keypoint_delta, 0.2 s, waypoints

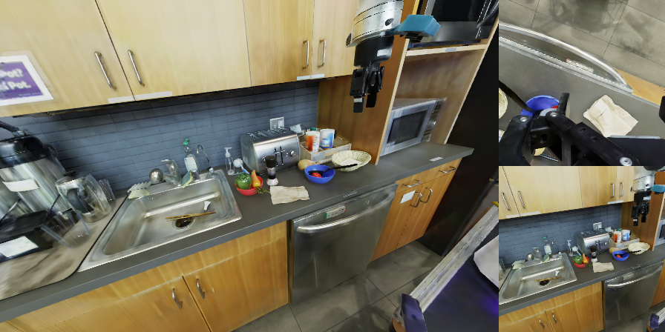R 318 87 468, 3 100 -4, -77 0 -63, 87. Camera 600, -5 43 90, 99 12 0

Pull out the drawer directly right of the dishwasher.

R589527546491503502480498517
